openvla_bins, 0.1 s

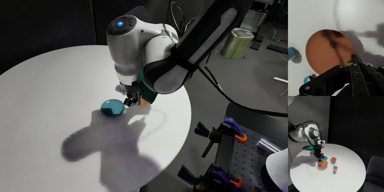R -24 24 662, 8 54 84, -47 76 -44, 3. Camera 537, 9 -72 -69

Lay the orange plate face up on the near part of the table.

138 126 133 128 129 129 0
